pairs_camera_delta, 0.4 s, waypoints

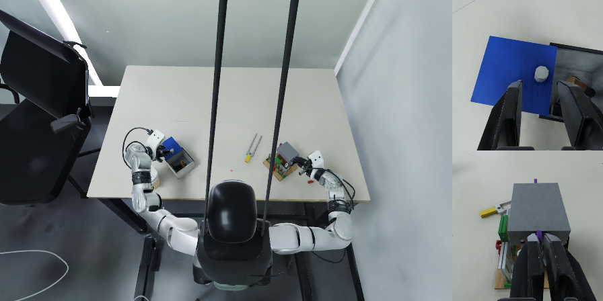R 280 38 1031, -56 -47 68, 81 -49 33, 4. L -240 -2 1059, 44 -9 89, 77 55 -33, 29. Camera 1019, 2 -51 -86

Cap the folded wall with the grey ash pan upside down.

R: position x=+0 y=+0 z=+0 grip=-4 | L: position x=+3 y=-3 z=-3 rotation rx=+0.6 ry=+1.1 rz=+0.0 grip=+1
